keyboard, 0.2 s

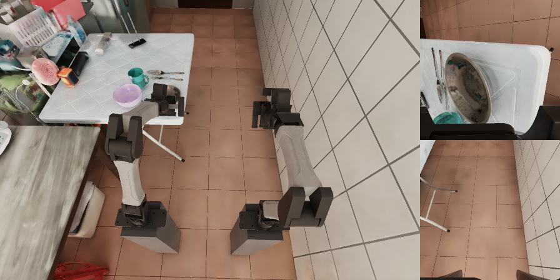R 225 694 520, 0 70 72, 100 1 0, 74. L -252 817 728, 4 74 67, -3 68 -74, 46. Camera 903, 0 84 54, 100 -1 0

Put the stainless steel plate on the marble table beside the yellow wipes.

L> f1
